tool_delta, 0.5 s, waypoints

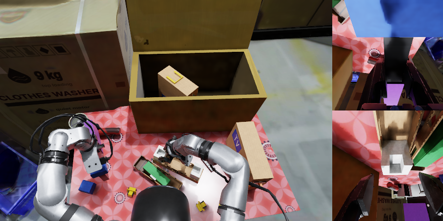R -11 805 326, -43 87 24, -46 2 -89, 71. L -266 708 288, -6 99 15, -93 0 -37, 22. Camera 899, 0 83 55, 100 0 0

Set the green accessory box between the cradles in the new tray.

R490579507505527521501 L500500500500500500478
